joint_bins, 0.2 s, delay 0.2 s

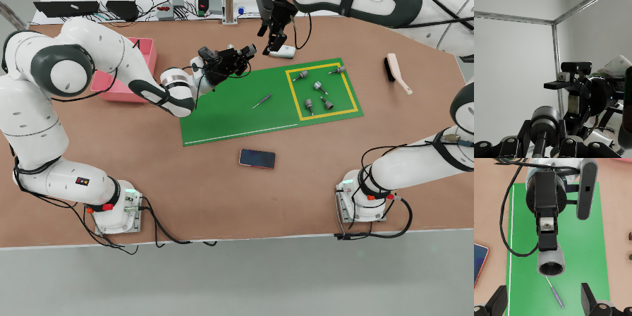R joints 15 -2 23 -108 20 116 -67, 426 -93 399, -3 36 -93, 99 14 2, 76. L joints -15 31 -27 -125 -136 87 81, 424 -46 366, 14 -83 54, -9 54 84, 32. Camera -174 26 1018, 31 -2 -95, -4 -100 1

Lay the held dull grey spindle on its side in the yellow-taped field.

134 135 129 138 117 121 136 217 128 128 128 128 128 128 128 0
